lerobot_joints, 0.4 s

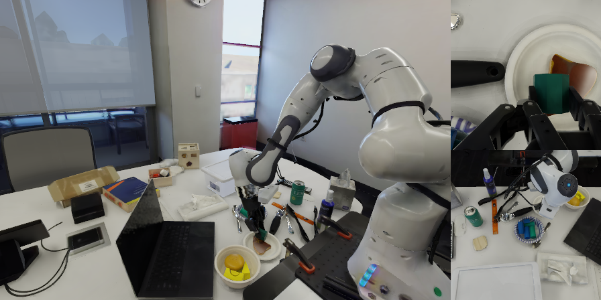R joints -35 52 31 -124 -51 134 14, 392 0 46, -40 -11 -91, -37 93 5, 38. Camera -69 565 673, 73 -58 -36, -61 -79 3
{"j1.pos": -35.5, "j2.pos": 52.3, "j3.pos": 31.2, "j4.pos": -123.9, "j5.pos": -51.0, "j6.pos": 134.1, "j7.pos": 14.4, "grip.pos": 43}

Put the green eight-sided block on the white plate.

{"j1.pos": -32.7, "j2.pos": 53.2, "j3.pos": 29.3, "j4.pos": -121.7, "j5.pos": -53.6, "j6.pos": 131.5, "j7.pos": 13.9, "grip.pos": 0}
